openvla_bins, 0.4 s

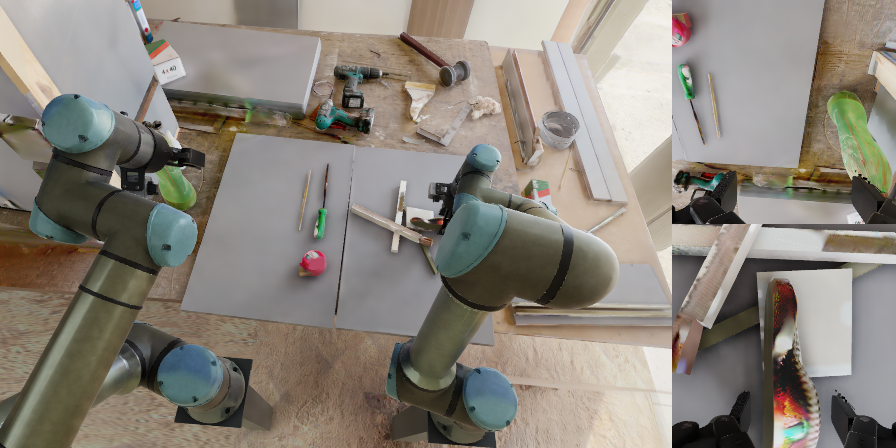R 325 -3 1210, -10 50 86, 14 -85 51, 65. L -328 -127 817, 3 1 100, -100 -5 3, 88. Camera 1151, 2 -51 -86

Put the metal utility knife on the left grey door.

128 129 129 128 128 128 64 128 128 128 128 128 128 255
